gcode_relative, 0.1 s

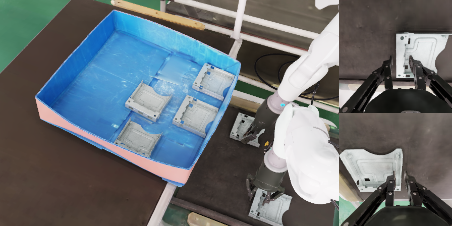R 484 -148 66, 28 3 -96, 1 100 3, 19. L 379 81 83, 4 3 -100, -100 1 -4, 38. Camera 431 698 1239, 24 -57 -79, -92 -39 0

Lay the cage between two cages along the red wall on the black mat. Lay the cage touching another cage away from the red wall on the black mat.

T1 G91 G1 X0.0 Y0.0 Z0.0 A0.0 B0.0 C0.0 S19.7
T2 G91 G1 X-0.8 Y-0.3 Z0.0 A-0.1 B-0.1 C-0.1 S39.3
